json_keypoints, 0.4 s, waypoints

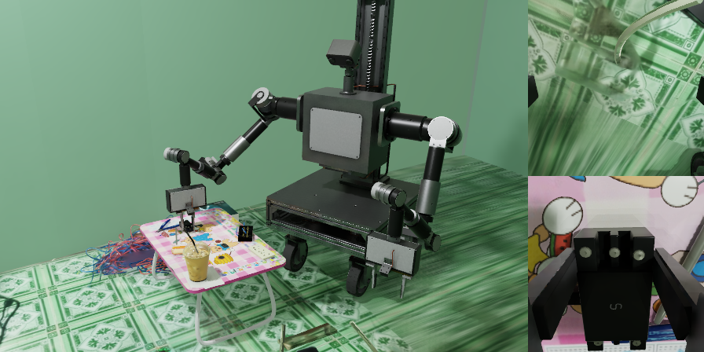R 548 -437 33, 0 0 -100, 91 -41 0, 36. L 545 418 71, 4 0 -100, 0 -100 0, 82. Base. Camera 1752 860 882, -75 -57 -34, -60 80 0
{"right": {"points": [548.4, -436.6, 153.1, 523.0, -425.7, 33.1, 573.7, -448.5, 33.1]}, "left": {"points": [540.0, 417.5, 190.8, 545.2, 367.1, 70.7, 544.8, 469.0, 71.1]}, "base": [0.0, 0.0, 0.000]}

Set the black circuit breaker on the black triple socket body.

{"right": {"points": [537.7, -416.9, 180.4, 517.0, -410.8, 60.4, 559.0, -422.9, 60.5]}, "left": {"points": [539.9, 417.6, 190.8, 545.3, 367.3, 70.7, 544.7, 469.1, 71.2]}}
